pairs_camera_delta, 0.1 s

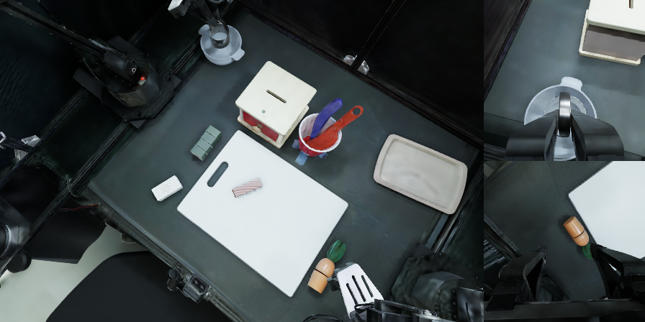R 197 276 522, -15 30 94, -38 -90 22, 65. L -68 -363 675, 60 45 66, -39 89 -24, 6. Camera 703, -2 -24 -97

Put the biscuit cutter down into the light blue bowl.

R: position x=+0 y=+0 z=+0 rotation rx=+0.0 ry=+0.1 rz=+0.0 | L: position x=+1 y=+7 z=+31 rotation rx=+0.9 ry=+0.2 rz=-0.4 grip=-6
